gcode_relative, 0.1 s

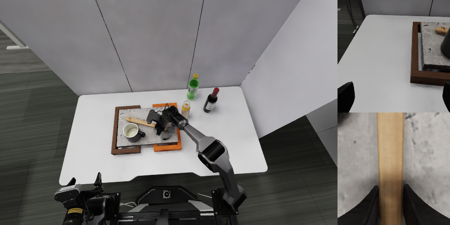R 384 38 89, 6 34 -94, 95 -32 -6, 24. L 107 335 238, 84 15 -53, 16 -99 -4, 99. Camera 66 -22 928, 44 -1 -90, -4 -100 -1

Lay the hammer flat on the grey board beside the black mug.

T1 G91 G1 X-0.6 Y-0.9 Z-1.2 A-0.1 B0.2 C0.0 S13.1
